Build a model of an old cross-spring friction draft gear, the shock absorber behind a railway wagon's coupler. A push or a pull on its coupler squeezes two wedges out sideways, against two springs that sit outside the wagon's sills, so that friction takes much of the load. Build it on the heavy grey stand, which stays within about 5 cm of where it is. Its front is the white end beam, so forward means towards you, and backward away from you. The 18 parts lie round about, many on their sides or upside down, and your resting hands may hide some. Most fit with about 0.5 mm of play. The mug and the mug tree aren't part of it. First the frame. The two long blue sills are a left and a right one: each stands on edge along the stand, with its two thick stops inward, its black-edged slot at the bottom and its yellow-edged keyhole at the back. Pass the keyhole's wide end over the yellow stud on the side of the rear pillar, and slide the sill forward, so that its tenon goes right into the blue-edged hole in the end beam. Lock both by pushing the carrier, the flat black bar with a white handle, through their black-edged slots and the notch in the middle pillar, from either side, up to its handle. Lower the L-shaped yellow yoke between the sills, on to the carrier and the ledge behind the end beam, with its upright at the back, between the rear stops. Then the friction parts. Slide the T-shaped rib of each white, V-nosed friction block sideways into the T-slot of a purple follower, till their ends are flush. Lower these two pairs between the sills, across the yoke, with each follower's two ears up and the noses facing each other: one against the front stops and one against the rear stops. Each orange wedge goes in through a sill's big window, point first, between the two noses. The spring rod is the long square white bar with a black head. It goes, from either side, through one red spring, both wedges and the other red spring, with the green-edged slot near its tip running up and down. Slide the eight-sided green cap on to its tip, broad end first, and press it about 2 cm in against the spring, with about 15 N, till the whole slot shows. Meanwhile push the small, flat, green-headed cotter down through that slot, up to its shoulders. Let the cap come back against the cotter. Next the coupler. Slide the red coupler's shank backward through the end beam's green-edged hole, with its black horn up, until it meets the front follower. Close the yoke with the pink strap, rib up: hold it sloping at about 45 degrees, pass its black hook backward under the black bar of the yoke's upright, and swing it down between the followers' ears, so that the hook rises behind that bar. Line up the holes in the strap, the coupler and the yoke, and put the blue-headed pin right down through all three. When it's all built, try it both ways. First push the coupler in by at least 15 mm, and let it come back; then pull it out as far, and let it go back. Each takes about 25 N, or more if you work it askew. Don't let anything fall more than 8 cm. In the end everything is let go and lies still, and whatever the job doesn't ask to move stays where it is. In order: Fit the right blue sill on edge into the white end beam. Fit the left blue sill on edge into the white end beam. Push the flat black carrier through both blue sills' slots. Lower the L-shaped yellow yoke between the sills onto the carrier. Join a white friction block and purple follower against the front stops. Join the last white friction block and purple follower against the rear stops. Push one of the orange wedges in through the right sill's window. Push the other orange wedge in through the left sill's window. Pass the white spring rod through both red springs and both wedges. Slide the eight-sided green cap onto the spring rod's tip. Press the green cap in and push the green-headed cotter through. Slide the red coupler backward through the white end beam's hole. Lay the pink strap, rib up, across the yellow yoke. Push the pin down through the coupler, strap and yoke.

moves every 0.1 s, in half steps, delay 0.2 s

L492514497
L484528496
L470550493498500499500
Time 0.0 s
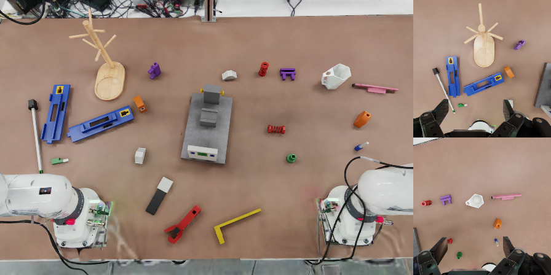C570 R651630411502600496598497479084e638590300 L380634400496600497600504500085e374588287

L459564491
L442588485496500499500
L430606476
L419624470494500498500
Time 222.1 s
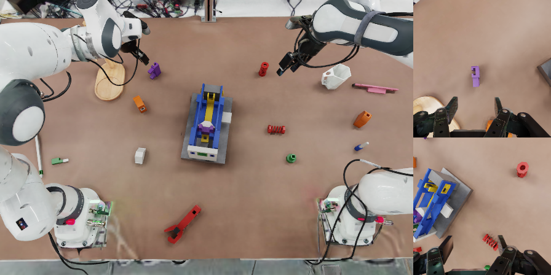C570 R570693387467594488581534548070e627588289 L430716421516597520577500436060e396598307

L522546532498494495500
L514524520500498494500
L513508511501498492500
L514500507503498492500
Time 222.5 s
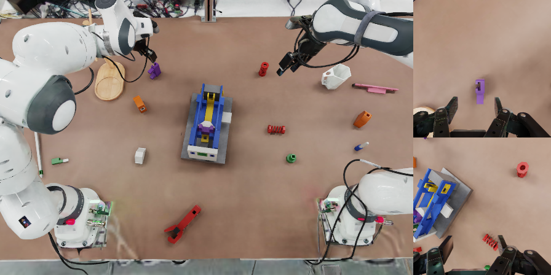C570 R570693387467594488581534548070e627588289 L433725430512597519580502440060e404606315

L513498505503500492500
L513498505503500492500
L513498505503500492500
L509500503
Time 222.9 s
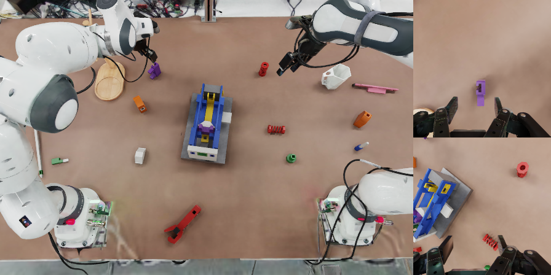C570 R570693387467594488581534548070e627588289 L433725430513597519581501441060e404606316

L503500503
hold
hold
hold
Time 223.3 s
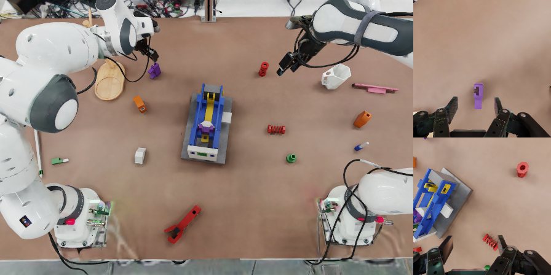C570 R570693387467594488581534548070e627588289 L435725431516597520581499441060e404606316

hold
hold
hold
hold
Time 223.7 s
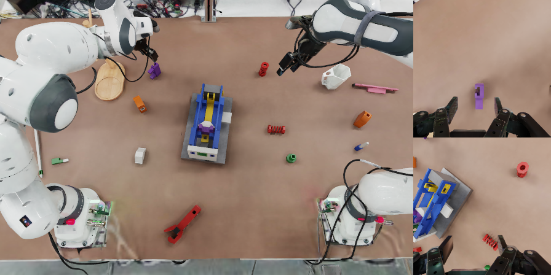C570 R570693387467594488581534548070e627588289 L435725431516597520580499441060e404607316

hold
L496532492497498501500
L493562489497496501500
L496580494
L499586502
L502572507
L507556511
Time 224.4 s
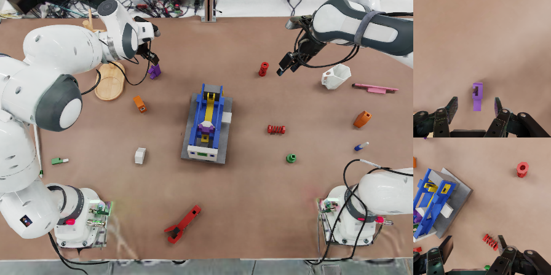C570 R570693387467594488581534548070e627588289 L435732430516597520581499442060e406609318

L509538516
L510528519
L508522518
L508522518
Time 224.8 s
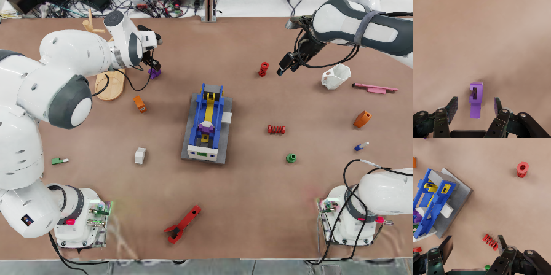C570 R570693387467594488581534548070e627588289 L435742429515597519581499442060e408613322

L507520515
L507520515
L508516514
L508514514
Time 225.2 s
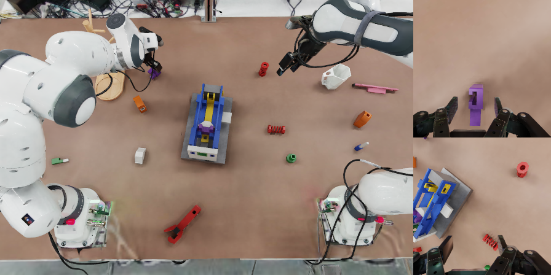C570 R570693387467594488581534548070e627588289 L435745430515597519582499442060e409616324

L508510514500500500494
L507506511500500500494
L507502511500500500489
L505502510500500500495
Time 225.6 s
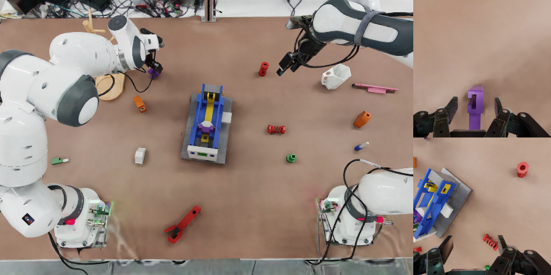C570 R570693387467594488581534548070e627588289 L435747431514597519581499442058e410617325

L505500508500500500489
L505498508500500500494
L504498506500500500489
L503498503500500500494
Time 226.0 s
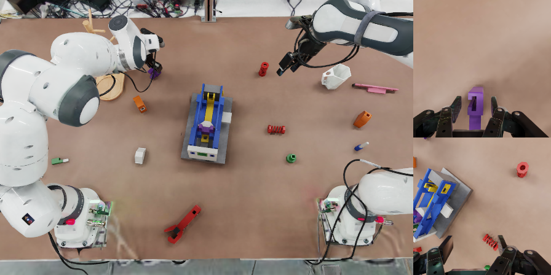C570 R570693387467594488581534548070e627588289 L436748432514597519581499442047e410618325

L500500500498500499460
L500500500498500499462
L498500499498500499463
L501500498498500499477
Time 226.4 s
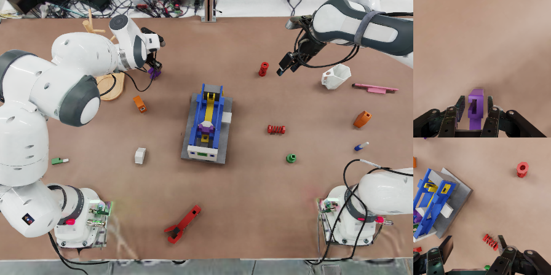C570 R570693387467594488581534548070e627588289 L436747432515597520581500442031e410618325

L501500496498500499478
L501500496498500499478
L501500496498500499478
hold
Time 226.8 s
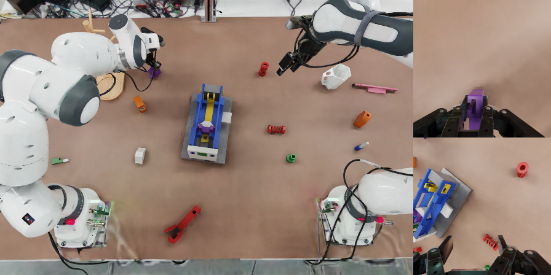C570 R570693387467594488581534548070e627588289 L436747433515597520581499442022e410618326

hold
hold
hold
hold
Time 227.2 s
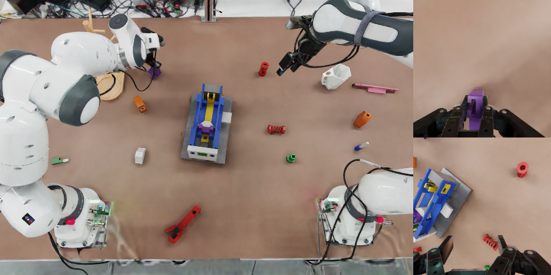C570 R570693387467594488581534548070e627588288 L436747432515597519581499442022e410618326

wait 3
R491488501503496503500 L501484498
R484474503504494506500 L501468498
R471452504511488510485 L500442500
R460434504515482516485 L499414502500498500490
R437416509525470524486 L523392519495482490490
R424408510534462529500 L547382534489466483490
R401418515543454533500 L578396554482450474490
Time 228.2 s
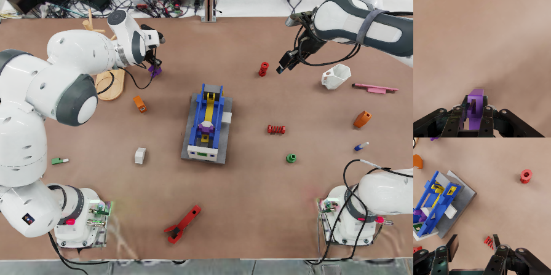C570 R565686388463593491575535556055e627587285 L438740433518597518582495443022e409616325

R386434520551452536500 L599418568476440468490
R375462522555450535500 L609442568471434464490
R371484521558450534500 L608462565467432462490
R369500520562454529500 L608470548462432465490
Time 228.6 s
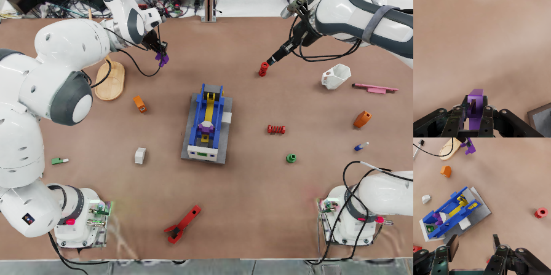C570 R552675390451587501557531576055e627587281 L450726438529595513591477464022e407615324

R363508524562456527500 L605470532457432465490
R369518526554464520500 L602462512455432466490
R376524529545470517500 L598454500453434466490
R399534531530480511500 L592448483448436468490e492504510
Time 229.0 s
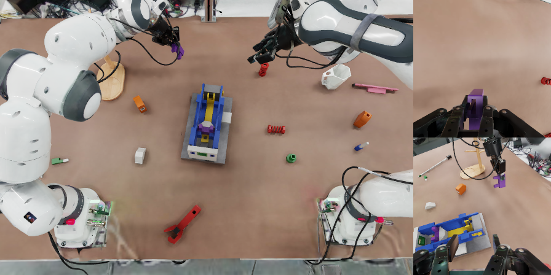C570 R533672391436576514533510594055e626587281 L467720442544589506590456502022e409621329

R415536533520486509500 L585446472445438469490
R432534535511492506500 L578444461441440470490
R443530534506494507500 L574442450438440471490
R455520528502496505500 L565440432434444471490
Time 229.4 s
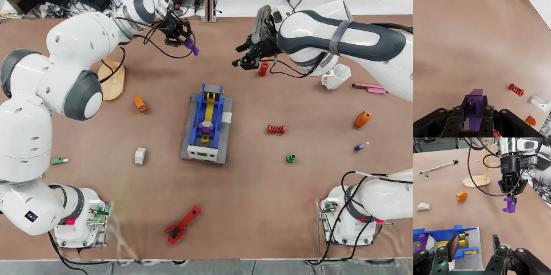C570 R520677393431570520523495597055e623588288 L484713438560580499571447546022e408623331

R464512523502498507500 L558440417433446473490
R472504519 L537444392428450476490
R475500516 L522448372427452479490
R476500514 L502454362430458483490
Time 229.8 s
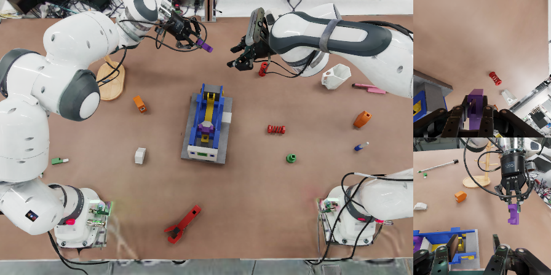C570 R518679394431570520522494597055e621589292 L495706431572569493550455574022e408621329

R476500514 L487460361437464485490
R480504514 L480468373448472491490
R485506512 L477476387459478496490
R493506508 L478482409468482499490
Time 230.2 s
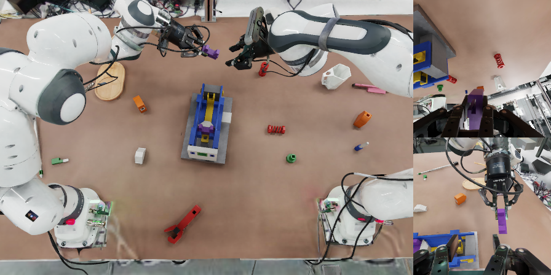C570 R516679395430568520522494597055e621589293 L499699415582556487530479593022e404612323

R497502503 L481486425477486500490
L484492445484490503490
R503496497 L486498463490492505490
R504494495 L488500474492494504490
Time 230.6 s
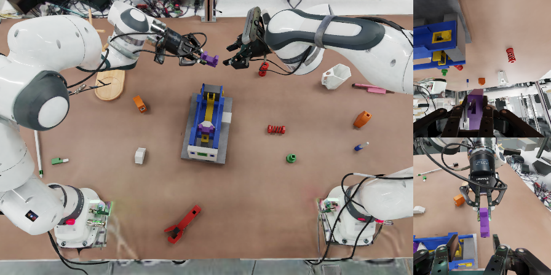C570 R514680397429568520522494597055e620590295 L498696405584551484523491597022e401606318

R504496495 L490502481494494504490
R506496496 L491504484494494504490
R506496496 L491504484496494505490
R506496496 L492502486496496505490
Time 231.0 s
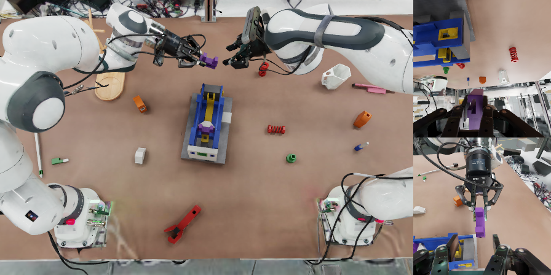C570 R514680397429568520522494597055e620590296 L497695402585551484522493597022e400604316

R506496496 L493500491499496504490
R506498496 L494500498
R506500496 L495502502
R506502496 L496502505
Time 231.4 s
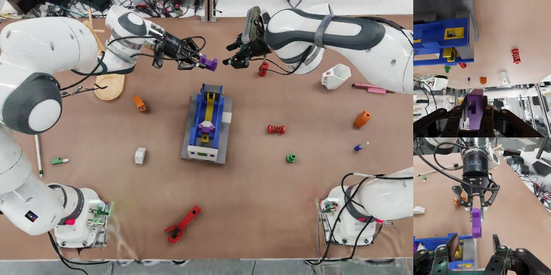C570 R514679397429567520522494597055e620590295 L496695400584551484521496598022e399603315

R506504496 L499504504
R506504496 L500504504
R503502497 L503502503
L503502503
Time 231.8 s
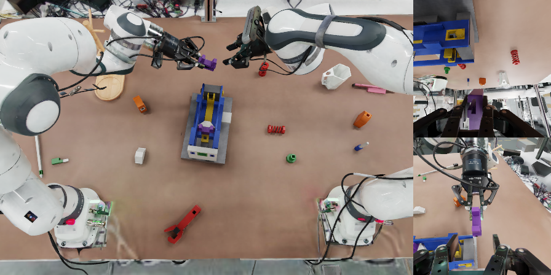C570 R514679396429568520522494597055e620590295 L496695400584552485520496598022e399603314

L503502503
L503502503
L503502503
L503502503
L503502503
L503502503
L501502503
L501502503
L501502503
L501502503
R480514503500498500500 L501502503
R460528504500494500500 L501502503
R452536508
R446544514
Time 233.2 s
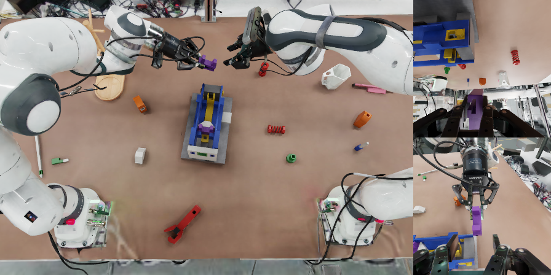C570 R514680396429568520521494597055e620590295 L496696400584552485520496598022e399603314

R447542523
R450538526
R454534526
R459528525506498500500
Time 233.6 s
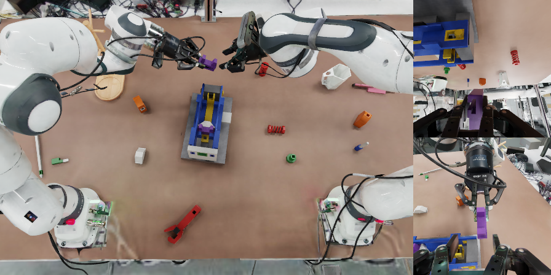C570 R510684395429568518520496598055e619591298 L496696401584552485520496598022e399603314

R462526522506498500500
R463524520506498500500
R465522519
R465520519
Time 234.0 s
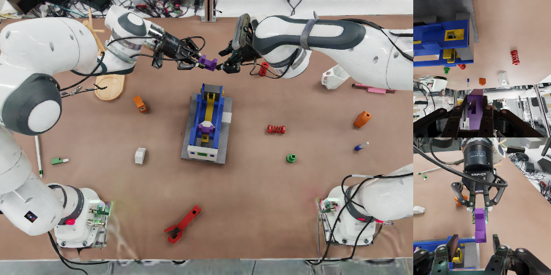C570 R507687396429568518520496598055e617593302 L496696401584552485520496598022e399603314

R470518519504498500494
R472514518504498500494
R475514516504498500489
R477512515504498500494
